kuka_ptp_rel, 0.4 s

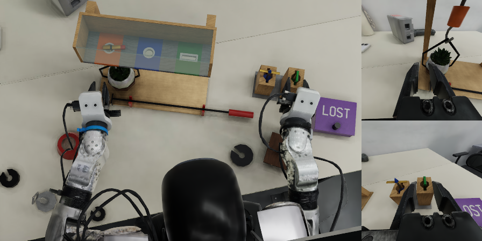R joints -4 -20 -20 -32 35 39 -20, 313 -277 102, 91 -30 -27, -32 -95 -1, 30. L joints -23 47 -17 -9 -51 17 21, 383 173 86, 95 -11 -28, -12 -99 -1, 18. Camera -5 42 1085, 27 -4 -96, -16 -99 0

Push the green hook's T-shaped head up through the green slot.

R: PTP_REL {A1 -2.80, A2 -0.41, A3 0.53, A4 3.91, A5 -1.17, A6 -0.94, A7 0.35}
R: GRIP(29.8)
L: GRIP(18.3)
